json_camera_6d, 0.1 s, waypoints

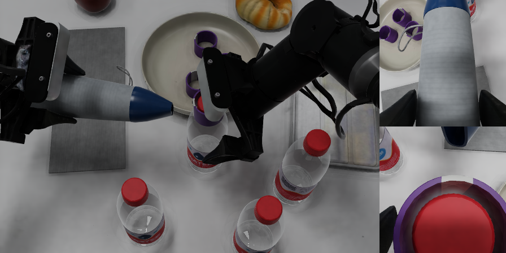R 24 2 642, -57 45 68, -14 -87 47, 84. L -153 -40 593, 50 18 85, -14 98 -13, 54. Camera 688, 0 -45 -89
{"right": {"position": [0.024, 0.002, 0.642], "rotation": [-0.811, -0.174, -0.559, -0.135, -0.874, 0.468], "gripper": 0.084}, "left": {"position": [-0.153, -0.040, 0.593], "rotation": [0.854, 0.054, -0.518, -0.141, 0.982, -0.130], "gripper": 0.054}}

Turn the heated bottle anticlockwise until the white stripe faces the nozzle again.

{"right": {"position": [0.024, 0.001, 0.642], "rotation": [-0.810, -0.167, -0.563, -0.140, -0.876, 0.462], "gripper": 0.085}, "left": {"position": [-0.162, -0.041, 0.593], "rotation": [0.849, 0.060, -0.525, -0.145, 0.982, -0.123], "gripper": 0.030}}
